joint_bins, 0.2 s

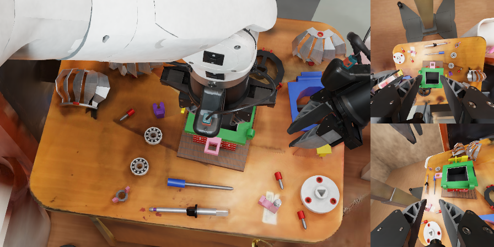R joints -19 -42 -14 -64 54 4 68, 390 -170 158, -22 70 -68, 93 -6 -37, 30. L joints -26 -90 47 -86 -6 -32 -41, 396 -35 243, 0 -1 -100, 26 97 -1, 41. Camera 95 19 924, 39 -1 -92, -2 -100 0

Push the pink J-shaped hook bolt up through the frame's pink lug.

128 122 125 132 116 111 131 95 128 128 128 128 128 128 128 128
